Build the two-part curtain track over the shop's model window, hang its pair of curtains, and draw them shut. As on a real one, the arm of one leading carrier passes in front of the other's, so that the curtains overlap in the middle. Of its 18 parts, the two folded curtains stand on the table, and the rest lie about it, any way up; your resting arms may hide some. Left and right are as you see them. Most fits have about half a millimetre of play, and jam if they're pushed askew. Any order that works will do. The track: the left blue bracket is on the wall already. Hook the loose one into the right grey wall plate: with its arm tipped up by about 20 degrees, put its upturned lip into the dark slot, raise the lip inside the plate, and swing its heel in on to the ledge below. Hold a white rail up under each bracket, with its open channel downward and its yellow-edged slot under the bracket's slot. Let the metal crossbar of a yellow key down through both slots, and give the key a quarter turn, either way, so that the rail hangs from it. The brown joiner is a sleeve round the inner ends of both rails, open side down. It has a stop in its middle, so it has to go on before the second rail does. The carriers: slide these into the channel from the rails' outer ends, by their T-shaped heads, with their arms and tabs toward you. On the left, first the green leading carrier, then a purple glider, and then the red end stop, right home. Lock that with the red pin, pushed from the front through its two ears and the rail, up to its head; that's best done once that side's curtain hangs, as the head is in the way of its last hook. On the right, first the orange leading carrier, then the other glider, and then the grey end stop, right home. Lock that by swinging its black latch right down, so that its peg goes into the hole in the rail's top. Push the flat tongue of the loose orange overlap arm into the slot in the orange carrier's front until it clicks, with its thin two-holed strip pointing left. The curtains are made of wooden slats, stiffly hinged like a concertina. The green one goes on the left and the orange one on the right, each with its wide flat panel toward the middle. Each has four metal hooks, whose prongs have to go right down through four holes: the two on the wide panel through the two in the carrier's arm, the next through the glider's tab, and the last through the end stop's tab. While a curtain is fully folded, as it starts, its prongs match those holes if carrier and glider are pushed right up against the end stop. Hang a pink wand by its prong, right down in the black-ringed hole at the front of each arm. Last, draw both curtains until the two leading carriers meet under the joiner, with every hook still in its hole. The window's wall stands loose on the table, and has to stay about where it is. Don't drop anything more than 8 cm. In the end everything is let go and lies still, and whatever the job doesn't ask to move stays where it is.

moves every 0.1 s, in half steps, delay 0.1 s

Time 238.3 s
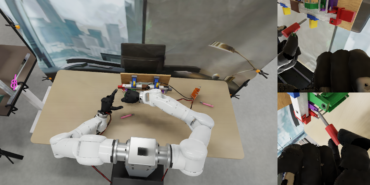C560 R483765388482594528594525478011e595733331 L470762391592498538471430566092e400741301

R460518538530474492492e458488533 L496500504e507514484
R470514530520482493492 Le507514480
R479512519512488495492 L496502500
R489506511506494498492
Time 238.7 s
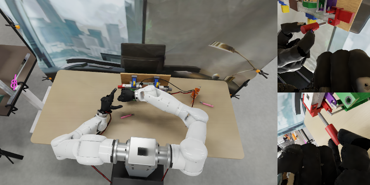C560 R477768394481590540597523495011e589731336 L469761391592498538471431566092e401743300

R496502504
hold
hold
hold
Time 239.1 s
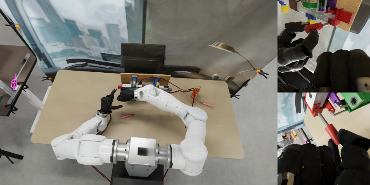C560 R476768395481589541597522497011e587730337 L469762391592498538471431566092e401743300

hold
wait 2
R500502504500508500492
R500502508500518500492
R496498504500512502492
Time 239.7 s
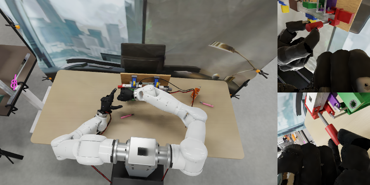C560 R477769396484589542597521492011e587731337 L469762391592498538471431566092e401743300

R496496502
R498496508
R501498510
R498498508
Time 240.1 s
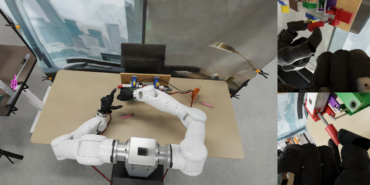C560 R476769397484589542597522489011e587732336 L469762391592498538471431566092e401743300

R500498508
R498498508
R501498510
R501498514
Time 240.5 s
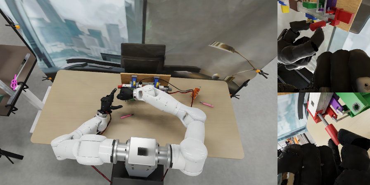C560 R476769398484589542597522489011e586731337 L469762391592498538471431566092e401743300

R501498516
R501498512
R501498512
R501498514
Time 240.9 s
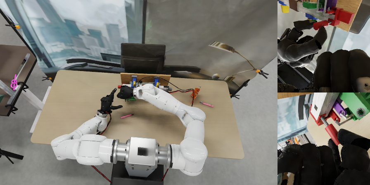C560 R476769401484589542597522489011e585731338 L469762391592498538471431566092e401743300

R501498510
R499498512
R499498514
R501500512
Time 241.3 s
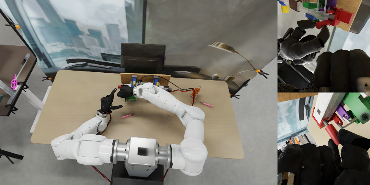C560 R476769403484589542597522489011e584730338 L469762391592498538471431566093e401743300

R500498506
R500498506
R498498506
R498498508
